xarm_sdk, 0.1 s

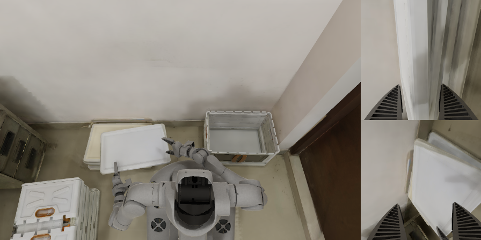R 436 175 355, 44 71 -55, -59 -24 -77, 99. L 338 557 163, 90 32 -30, -31 -2 -95, 76. Camera -176 36 1725, 51 2 -86, 2 -100 -2
right.set_servo_cartesian([436.1, 174.7, 354.7, -125.6, 18.3, -44.3])
right.set_gripper_position(700)
left.set_servo_cartesian([337.9, 556.9, 162.9, -107.5, 4.5, -71.8])
left.set_gripper_position(541)

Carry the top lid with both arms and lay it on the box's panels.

right.set_servo_cartesian([435.8, 182.8, 354.0, -125.6, 19.1, -44.2])
right.set_gripper_position(710)
left.set_servo_cartesian([335.4, 554.4, 156.7, -109.3, 4.4, -72.0])
left.set_gripper_position(475)
